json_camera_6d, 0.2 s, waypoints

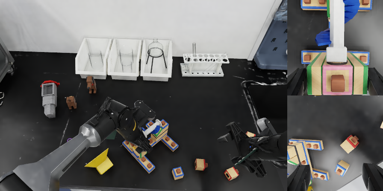R 262 166 635, -32 28 91, 52 85 -7, 56. L -22 148 702, 21 47 85, 68 56 -48, 63. Camera 766, 0 -65 -76
{"right": {"position": [0.262, 0.166, 0.635], "rotation": [0.789, -0.452, 0.415, 0.525, 0.848, -0.073], "gripper": 0.056}, "left": {"position": [-0.022, 0.148, 0.702], "rotation": [0.704, -0.681, 0.203, 0.678, 0.558, -0.479], "gripper": 0.063}}

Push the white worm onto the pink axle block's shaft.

{"right": {"position": [0.262, 0.166, 0.634], "rotation": [0.790, -0.451, 0.416, 0.524, 0.848, -0.074], "gripper": 0.056}, "left": {"position": [-0.026, 0.151, 0.706], "rotation": [0.721, -0.662, 0.204, 0.661, 0.569, -0.490], "gripper": 0.022}}
